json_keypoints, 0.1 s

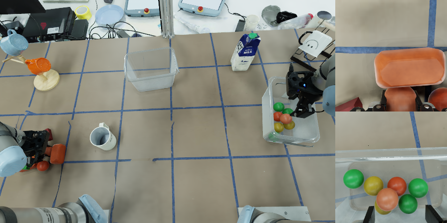R 479 -476 131, 0 -1 -100, 98 -21 0, 71. L 355 545 22, -1 0 -100, -100 -1 1, 35. Camera 176 -21 795, 41 4 -91, -2 -100 -5
{"right": {"points": [479.1, -475.3, 251.3, 434.5, -466.4, 131.3, 523.4, -485.6, 131.3]}, "left": {"points": [356.5, 545.6, 142.0, 327.7, 544.9, 22.3, 382.9, 545.2, 21.8]}}

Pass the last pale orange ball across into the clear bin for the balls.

{"right": {"points": [472.3, -437.6, 307.1, 428.5, -425.5, 187.1, 517.4, -443.9, 187.1]}, "left": {"points": [356.9, 545.9, 191.4, 346.0, 544.8, 71.5, 366.2, 545.1, 71.4]}}
